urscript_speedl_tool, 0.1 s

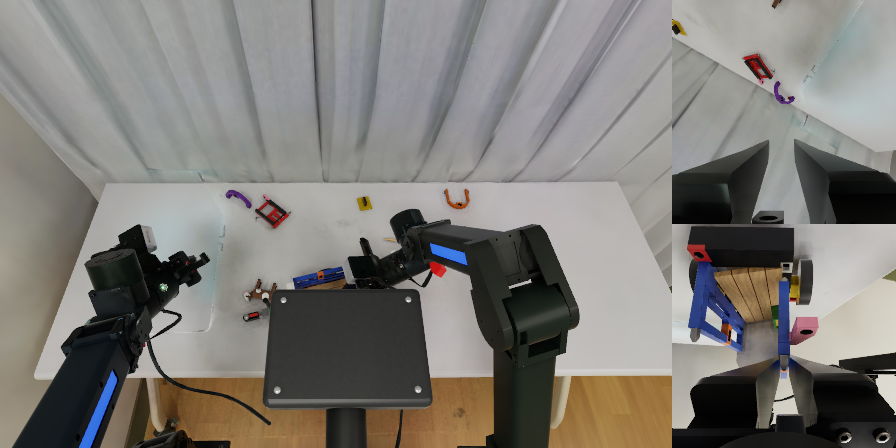R 19 738 288, -81 55 -21, 26 2 -96, 8. L -269 641 307, 10 65 75, -87 42 -25, 21. Camera 852, 0 85 52, 100 0 0

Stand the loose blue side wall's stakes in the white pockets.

speedl(in_tool([-0.004, 0.006, 0.010, -0.02, 0.52, 0.00]), a=5) # right
rq_move(255) # right
speedl(in_tool([0.000, 0.000, 0.000, 0.00, 0.00, 0.00]), a=5) # left
rq_move(194) # left
